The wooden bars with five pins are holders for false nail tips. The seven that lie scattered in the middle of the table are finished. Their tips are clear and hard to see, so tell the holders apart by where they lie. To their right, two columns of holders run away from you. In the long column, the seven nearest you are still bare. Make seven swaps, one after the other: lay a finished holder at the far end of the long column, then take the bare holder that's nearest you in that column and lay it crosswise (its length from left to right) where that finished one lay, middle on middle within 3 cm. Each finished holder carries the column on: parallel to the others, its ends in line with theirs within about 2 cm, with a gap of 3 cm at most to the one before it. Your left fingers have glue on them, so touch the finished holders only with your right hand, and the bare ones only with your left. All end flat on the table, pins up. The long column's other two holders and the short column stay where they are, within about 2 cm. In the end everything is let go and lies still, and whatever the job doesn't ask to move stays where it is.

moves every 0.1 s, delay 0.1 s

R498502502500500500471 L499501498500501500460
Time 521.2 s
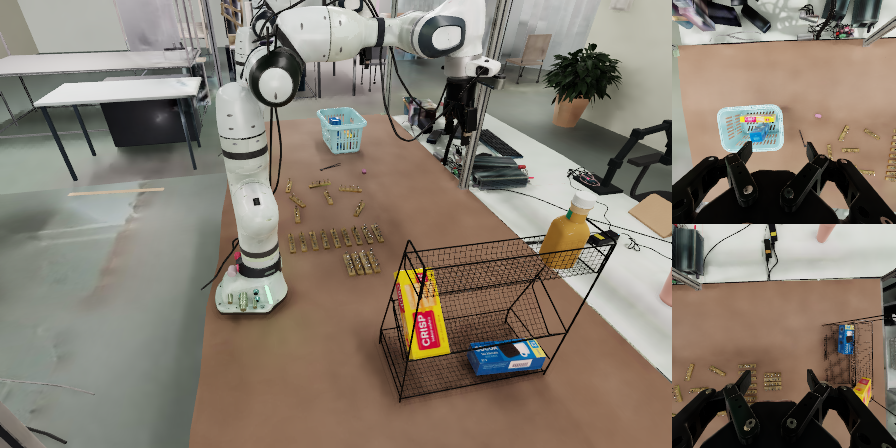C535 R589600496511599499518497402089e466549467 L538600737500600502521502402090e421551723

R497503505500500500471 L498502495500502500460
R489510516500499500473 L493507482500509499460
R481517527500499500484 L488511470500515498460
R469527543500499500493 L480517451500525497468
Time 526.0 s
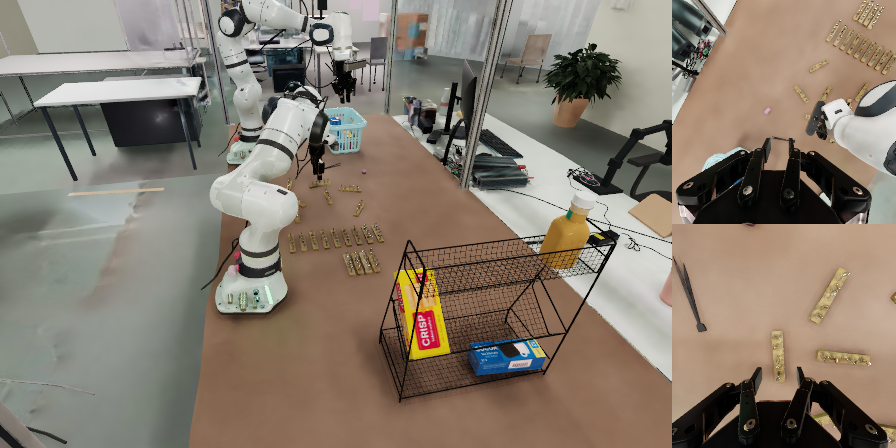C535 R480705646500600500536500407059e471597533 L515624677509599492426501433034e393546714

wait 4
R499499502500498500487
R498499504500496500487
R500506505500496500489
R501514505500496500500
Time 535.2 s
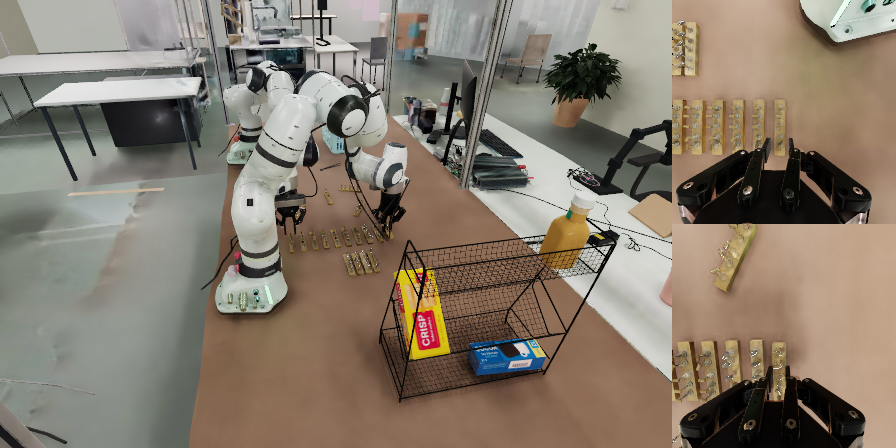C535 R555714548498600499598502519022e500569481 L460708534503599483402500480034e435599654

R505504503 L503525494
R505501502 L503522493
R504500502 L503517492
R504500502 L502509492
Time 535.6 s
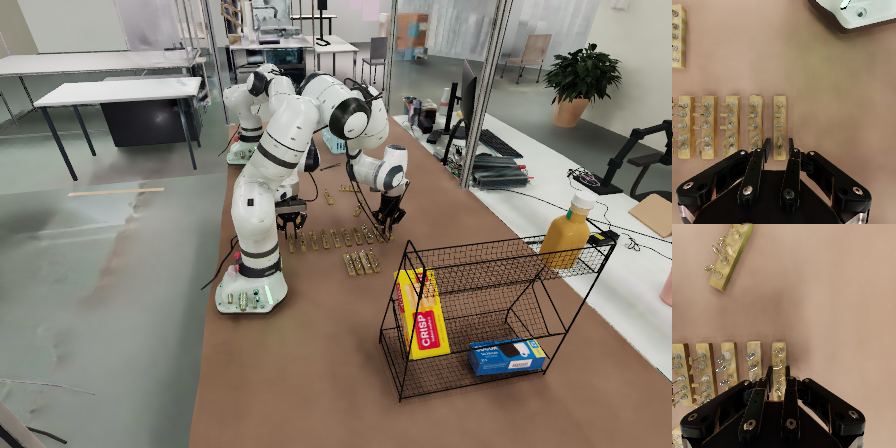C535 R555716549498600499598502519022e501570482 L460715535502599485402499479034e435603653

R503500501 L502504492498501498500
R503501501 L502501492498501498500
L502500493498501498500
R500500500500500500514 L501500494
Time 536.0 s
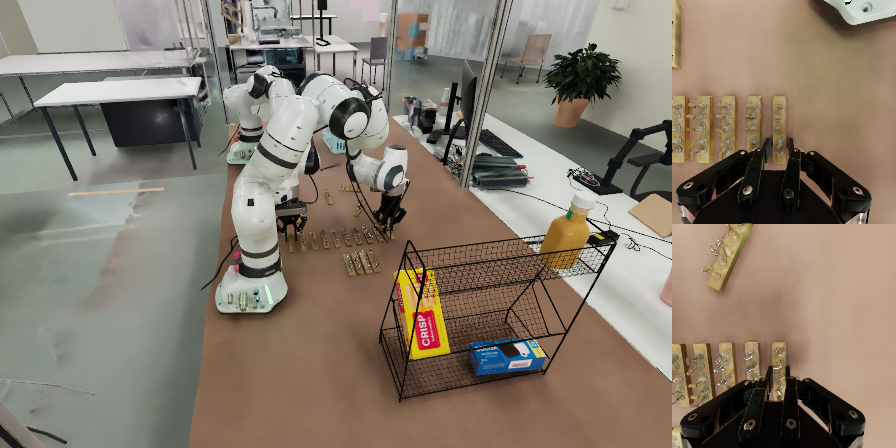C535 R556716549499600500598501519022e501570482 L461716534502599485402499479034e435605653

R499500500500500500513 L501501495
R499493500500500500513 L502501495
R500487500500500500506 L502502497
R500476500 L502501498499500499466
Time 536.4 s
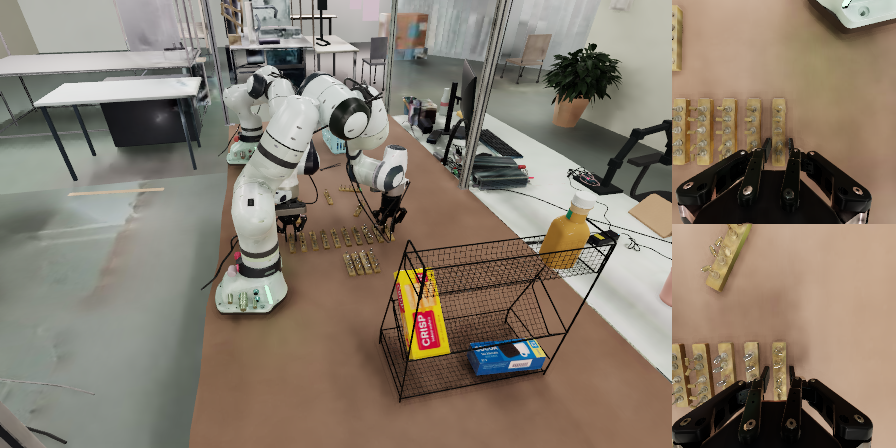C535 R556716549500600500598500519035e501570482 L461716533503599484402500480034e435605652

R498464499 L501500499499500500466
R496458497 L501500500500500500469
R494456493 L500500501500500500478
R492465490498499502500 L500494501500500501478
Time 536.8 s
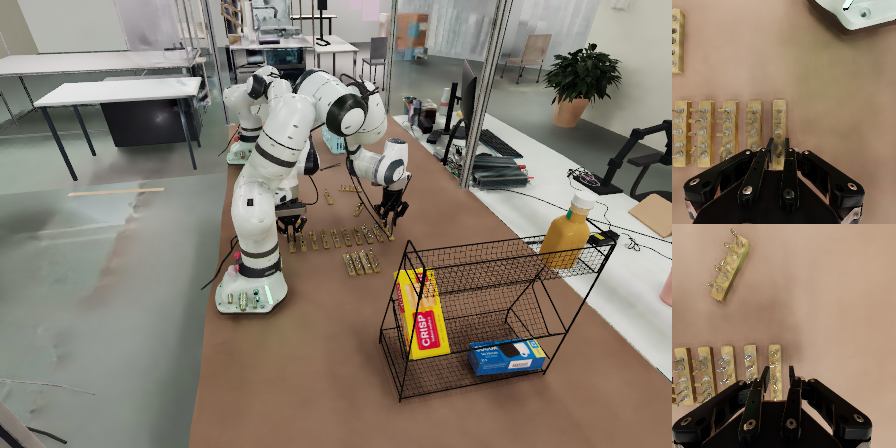C535 R558709552502600502598498518034e499568481 L461716533504598483402501480022e435606652

R491476488498498503500 L499488501500500501478
R489486488498498503511 L499476501
R488492487498498504511 L498465502
R487495488498498504509 L497458509
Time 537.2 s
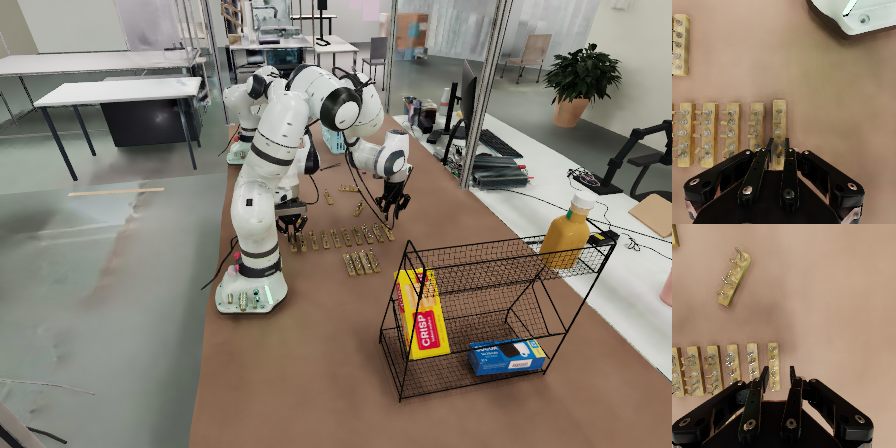C535 R559703552503600502598497517041e495564480 L462714532505598482402501480022e435605652

R488495488498498504500 L497455517
R488495489498498504500 L498464539503500502490
R488495489498498504500 L500475559504500503490
R491494490498498502500 L503485582504500504490
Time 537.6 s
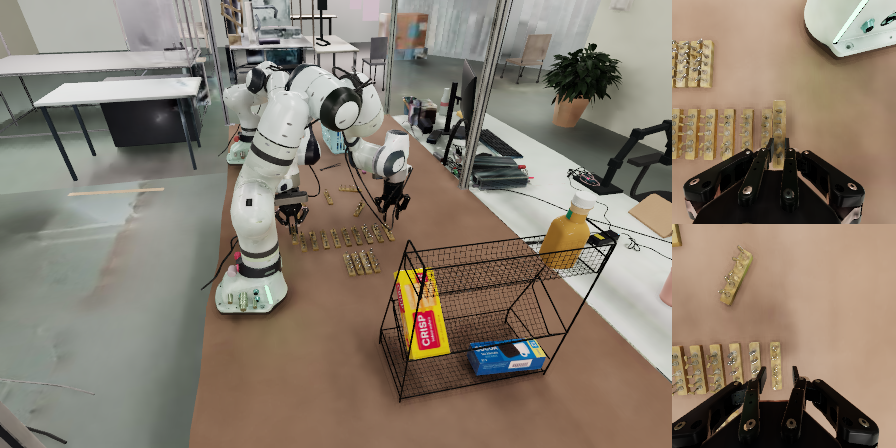C535 R558703551502600501598498517045e495564480 L464705531507598480402503480022e434600654

R494495493 L504490596503500504490
R496496496 L504493607502500503490
R498498499 L502492613502500503490
R498500501 L499491615502501502490
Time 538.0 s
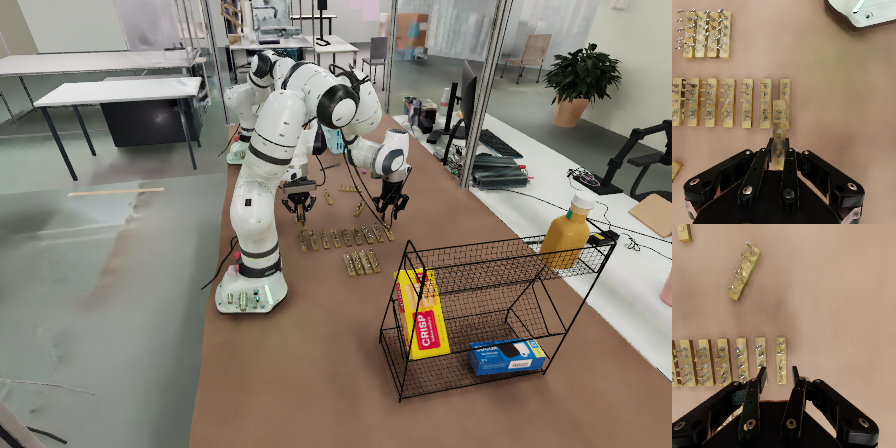C535 R556701549500600500598500519045e493563479 L471703553506598481403502478022e439585667

R497501502 L498490615502501502490
R484502507 L497490614
R471501511 L497490613
R450501519 L498491611
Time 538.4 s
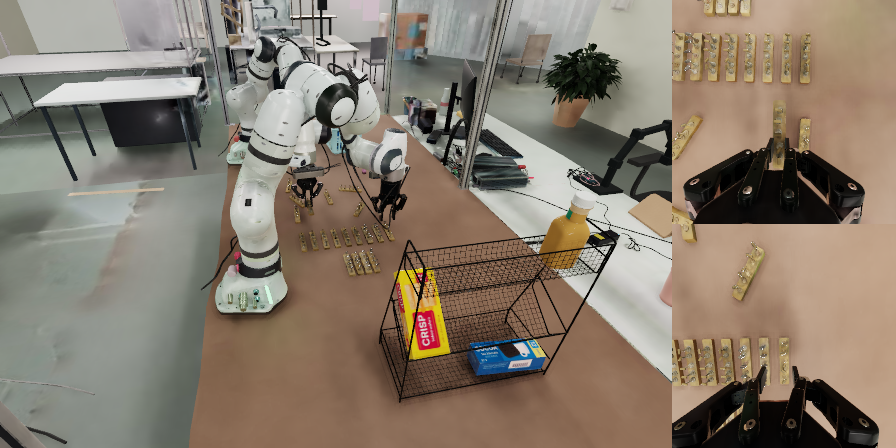C535 R553701549499600499598501520045e492562479 L476703581505598481403500477022e440571684

R435499525501503499500 L498492610
R424498530501504498500 L499492609502501500490
R419498531502505497500 L499493608
R418497531502505496500 L499493607
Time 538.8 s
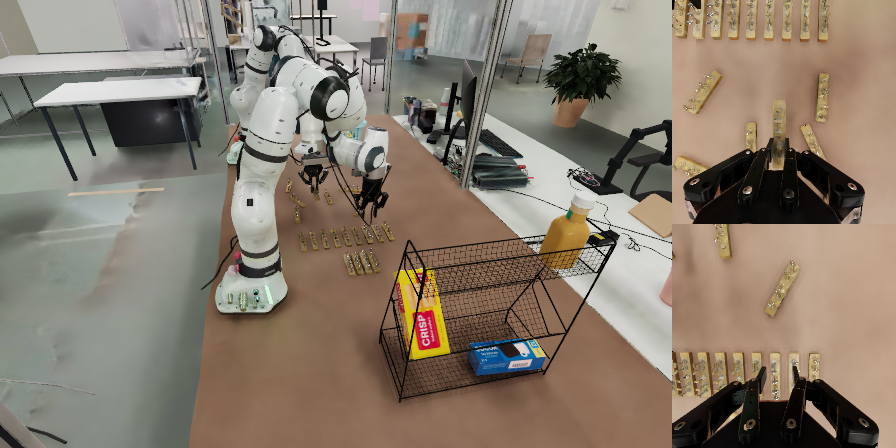C535 R533702555496600498598504521045e486559481 L481702609503598481403499476022e436562698

R419497530502505496500 L499494606
R419497531503505496500 L498497597503501499490
R420497532503505497500 L496500589503501498490
R420497533503505497500 L492508568503501498490
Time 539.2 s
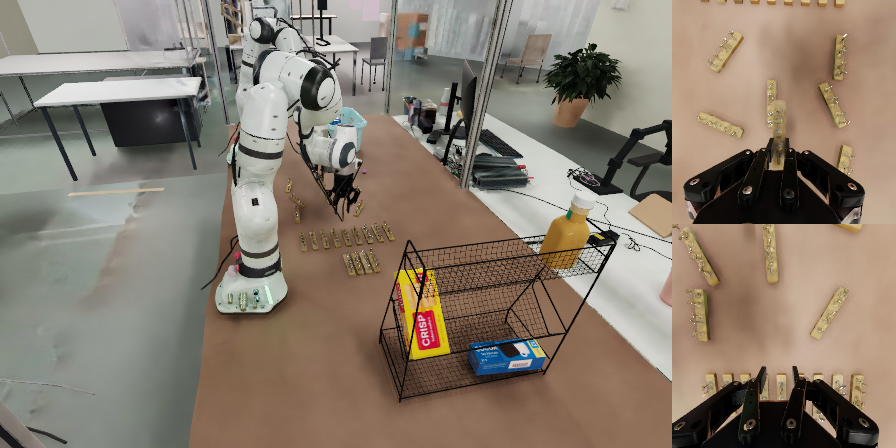C535 R506702563497600497598503520045e476556485 L485701636503598480403498475022e430555710

R420498534504505497500 L489515550504502499490
R421502536504505497500 L486522531503502500490
R422507536504505498500 L487528518503502500490
R433511533504504498500 L487531510502502500490
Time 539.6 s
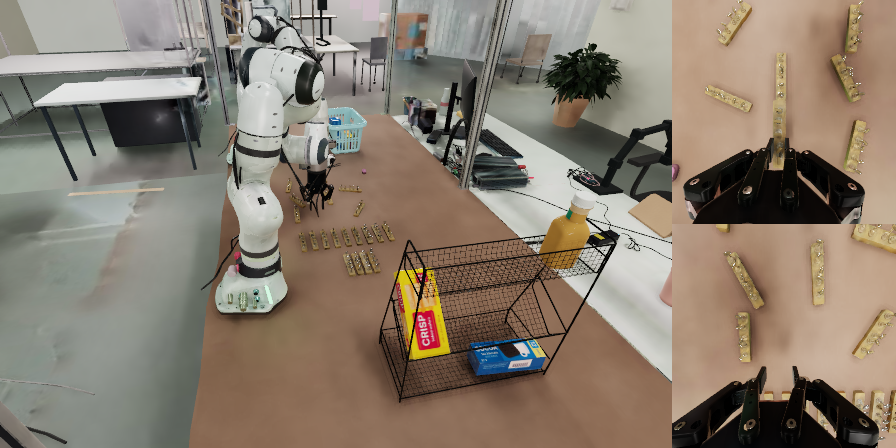C535 R481702570498600496598502518045e469554489 L487705649505598481403500475022e429554713

R443516531504504499500 L486534505
R462517526504504500500 L486529503
R477517524504504501500 L488523502
R490513522504503501500 L491514502
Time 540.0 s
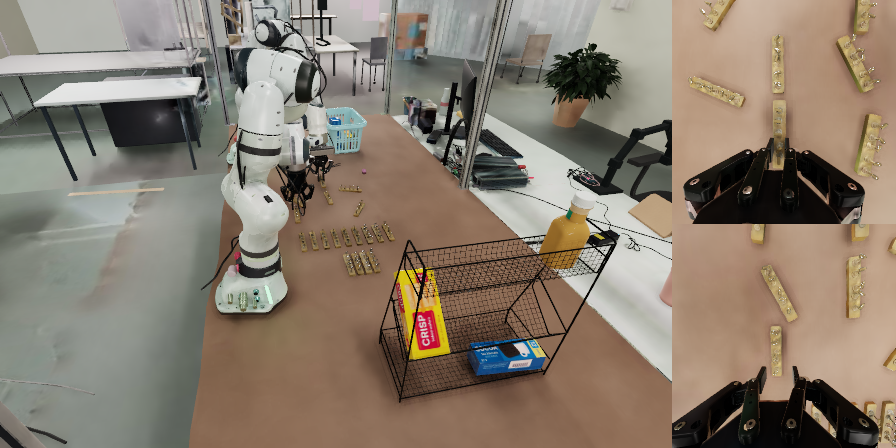C535 R464705573501600496599500517045e466555493 L485713651505598482403501477022e435558711

R496509522504503501500 L492508502
R497507521504503501500 L493503502
R497505520504503501500 L492502502
R496504520504502501500 L492501502
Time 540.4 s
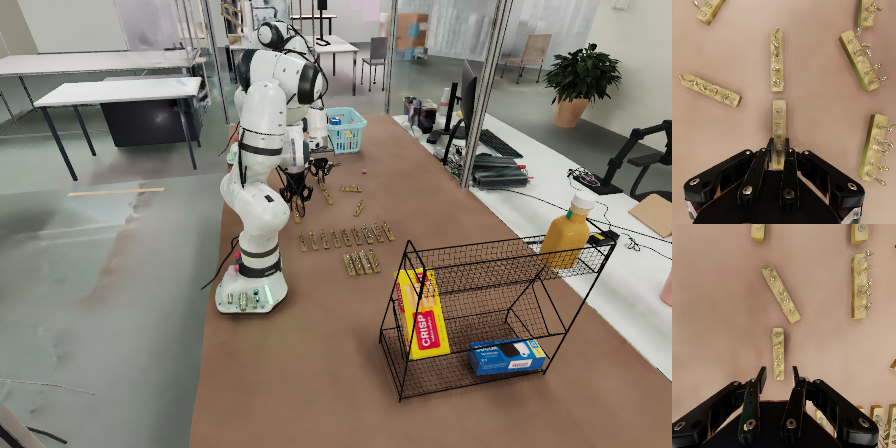C535 R463706574501600496599500516045e467557495 L485715651505598482403501477022e437559710

R496504520504502501500 L491502503
R496504516503502501500 L491502503
R497504511 L492501504
R498503506 L494501504
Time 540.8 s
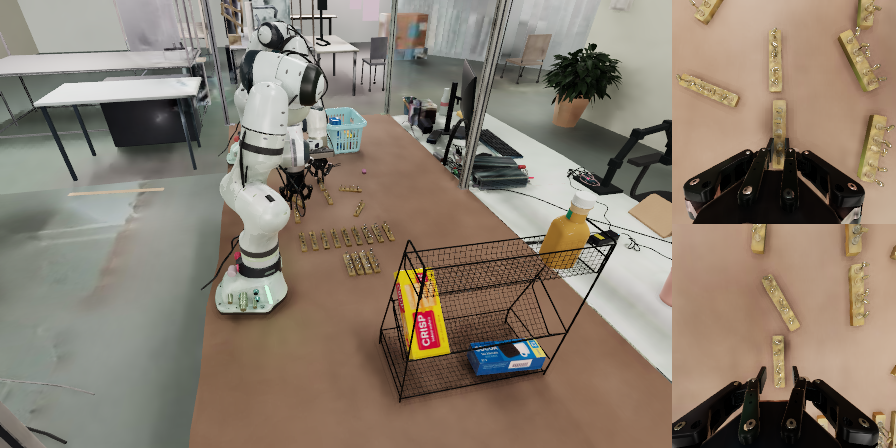C535 R462707578500600499599500514045e468558497 L484716650505598482403500476022e437559710

R500501502 L497499503
L499498502
R501498499 L500498501
R501498498 L501498501
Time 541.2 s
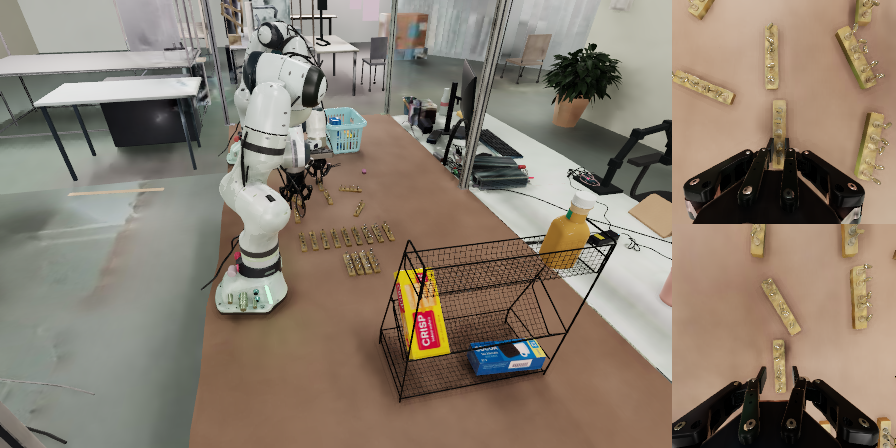C535 R462708579499600500599501514045e470559498 L483716651504598483403500476022e437559710

R501498498 L501498501
R501498498 L501498501
R501498498 L501498501
R501498498 L501498501
R501498498
R501498498
R501498498
R500499498
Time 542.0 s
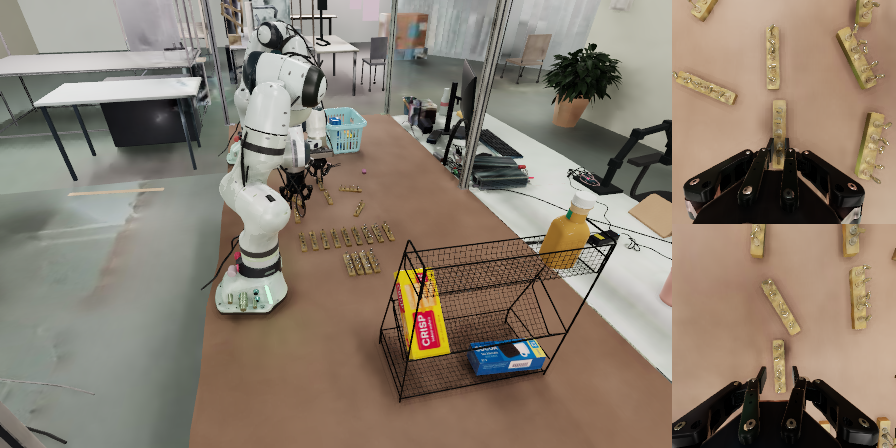C535 R462708580499600500599501514045e469559498 L483716651504598483403500476022e436559710

R500499497
R499500497
R499500497
R499500498
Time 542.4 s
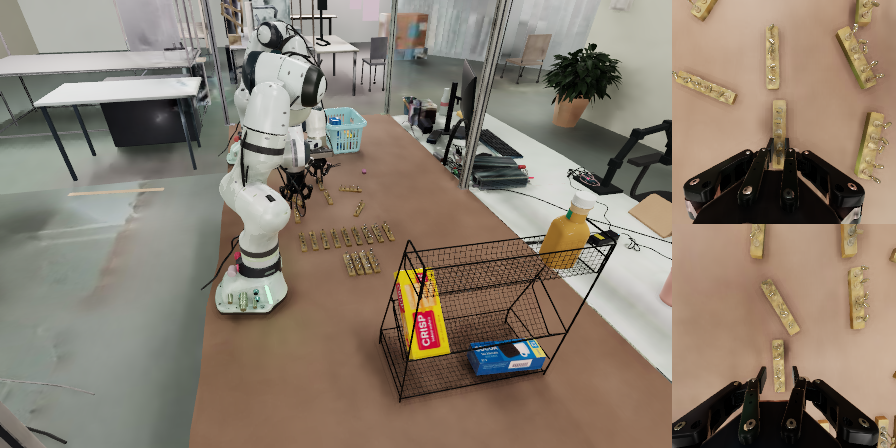C535 R462708579500600500599500514045e469558498 L483716651504598483403500476022e436559710

hold
hold
hold
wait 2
R499508499500499500500 L500500500500500500514
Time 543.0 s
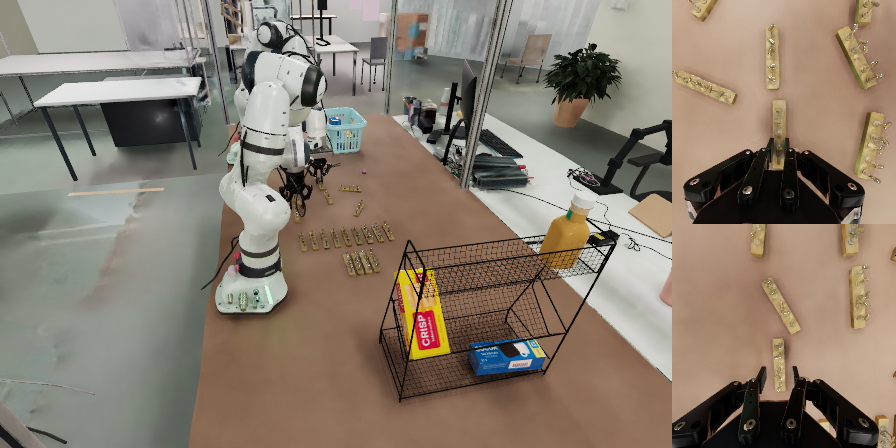C535 R462708579500600500599500514045e469558498 L483716651504598483403500476022e436559710

R498516498500497500500 L500499500500500500512
R498523498 L500493500500500500512
R498529500 L500487500500500500505
R497527501 L499475500
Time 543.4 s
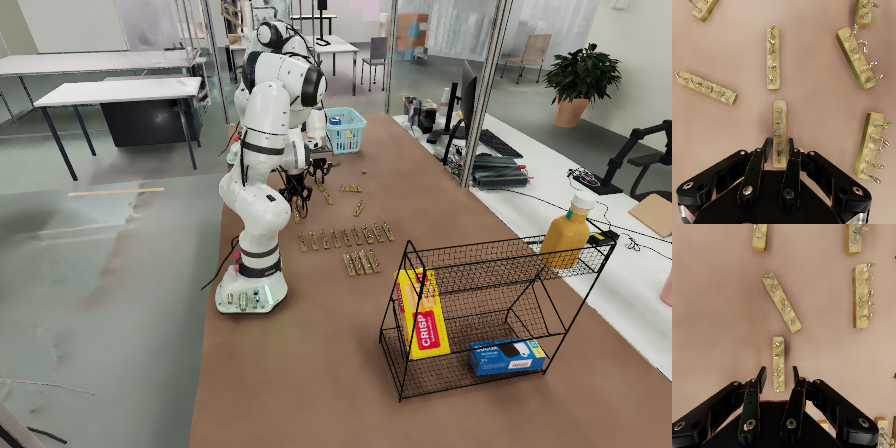C535 R462710578501600500599499517045e469559498 L484715651505598482403500476034e436559710

R497524503 L498466502
R498517504 L497462504
R498512506 L497462506
R499508507 L496473507502503500500
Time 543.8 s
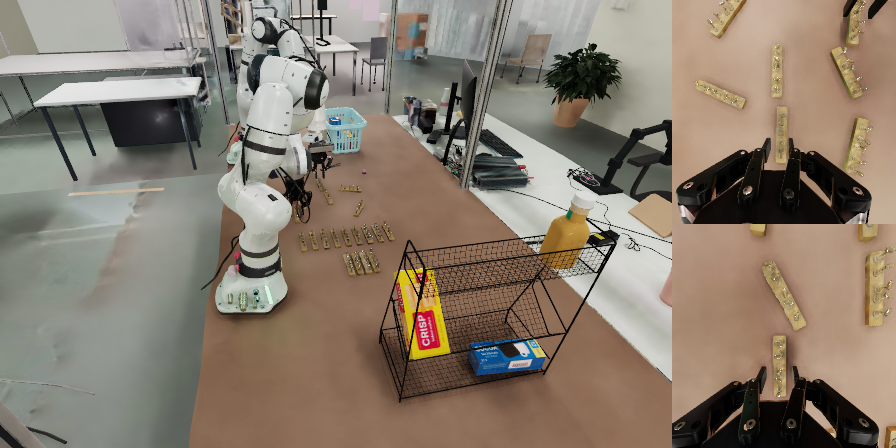C535 R462714576501600499599499517045e471561501 L484706650505598481403500474034e430555713

R499507507 L496483506502503500500
R500507507 L496492504
R500507507 L497496502
R500507507 L498498500
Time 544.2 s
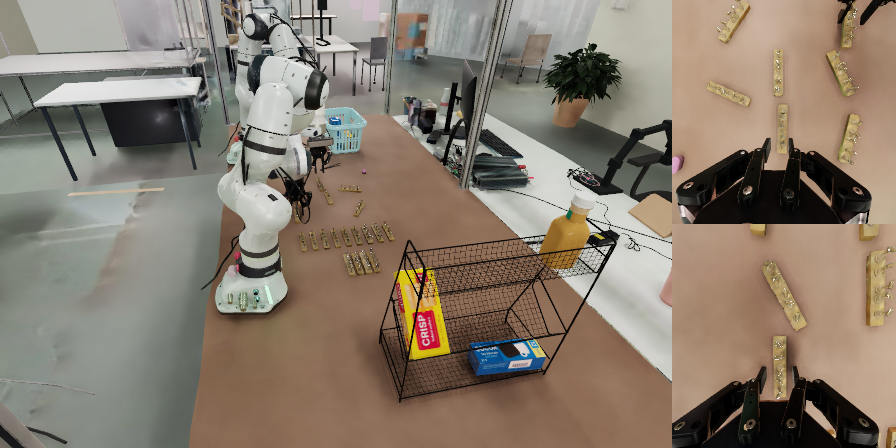C535 R462715576501600500599499517045e471561501 L484701651506598483403501475034e422551713

R499506506 L499498499
R499503504500501501460 L499498498
R499501502500500501460 L499498498
R500499500500500500460 L500498498
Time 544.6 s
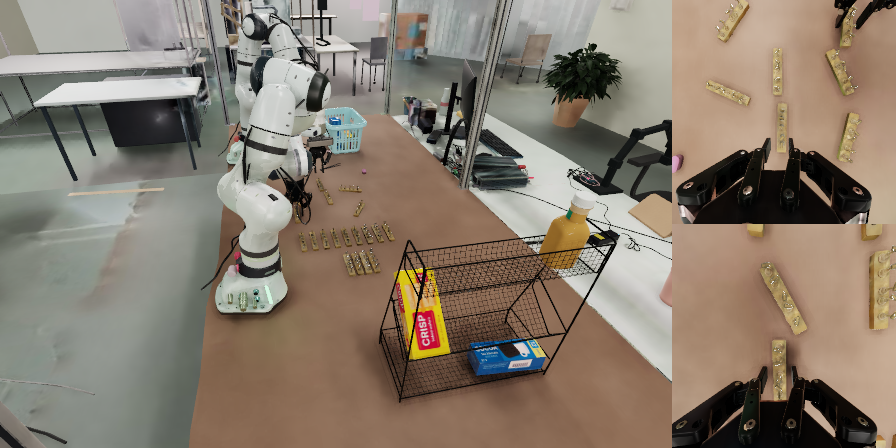C535 R461717578500600500599500516037e473563503 L483701652505598483403501475034e421551713

R501499499500500500467 L501498499
R501492499500500500477 L501498499
R501486499500500500478 L502499499
R501473498500500500478 L502499499
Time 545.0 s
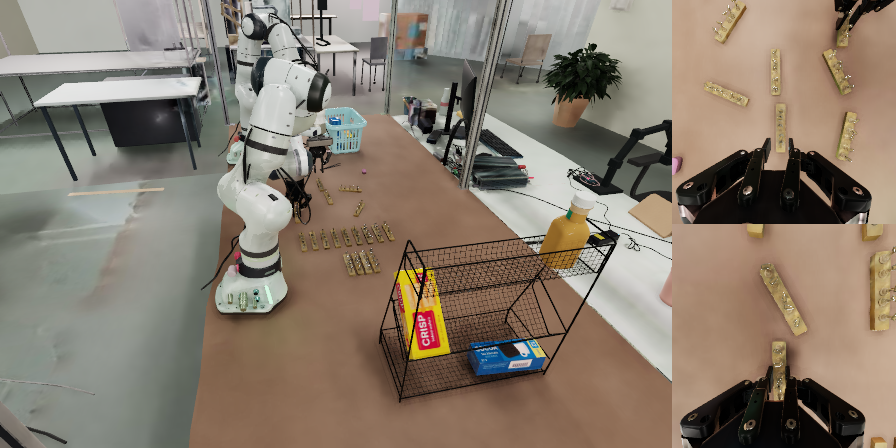C535 R461717579500600500599500516022e473563503 L483701652504598483403500477034e421551712

R501462497
R510456492
R519455485498498498490
R539466475497497497490
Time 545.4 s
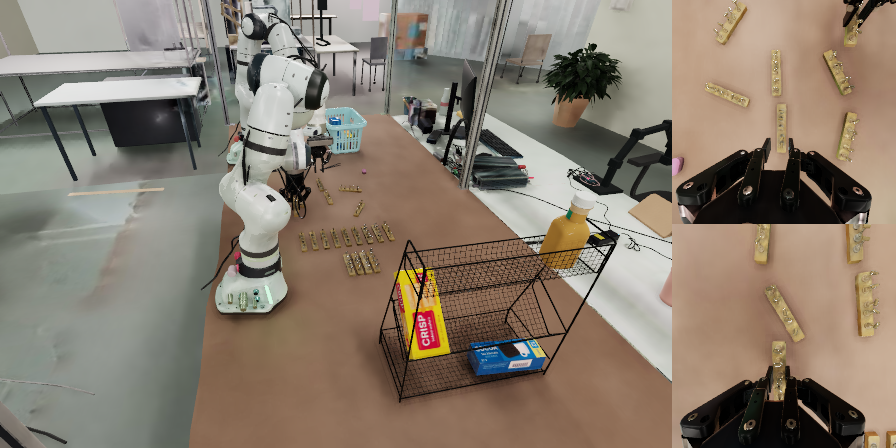C535 R461709582497600503599502514022e471560499 L483700651504598483403500477034e421551712

R555478467497497497490
R572488461496497497490 L499501496
R582494458496497499490 L499501492
R587497458496497499490 L497501475
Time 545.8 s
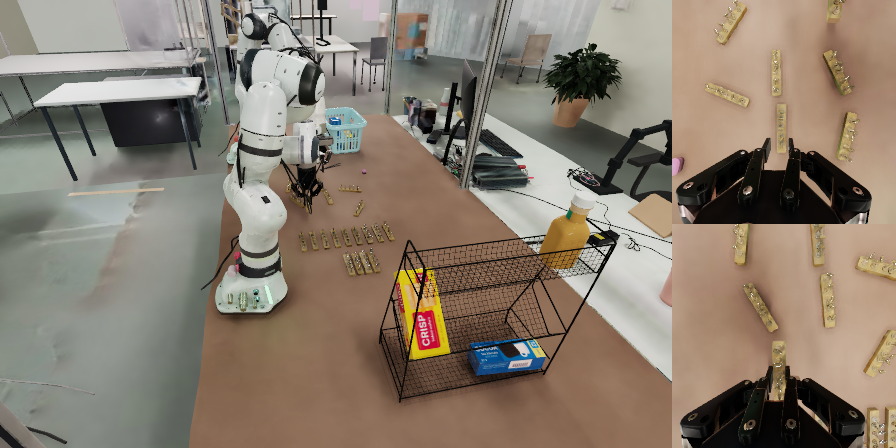C535 R477702578499600503599500515022e470556492 L483700651504598483403500477034e421551712

R589497459497497500490 L495501458
R587497461497497500490 L492502435
R585495465497497501490 L490504419
R584495469498497501490 L490506410
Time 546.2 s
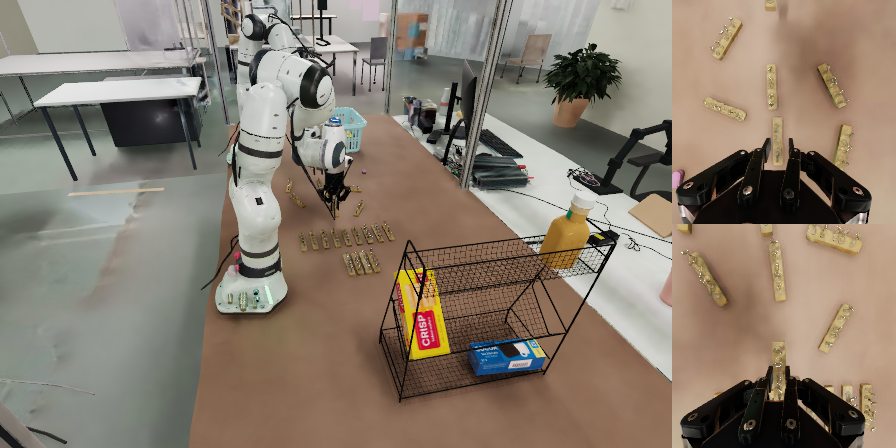C535 R505702568501600502599498515022e475556487 L482699640506598483402502478034e423552709

R583497472498496502490 L490509406499499503500
R583500473498496503490 L492511406
R584502474498496504490 L493514406
R584507475498496504490 L494516405
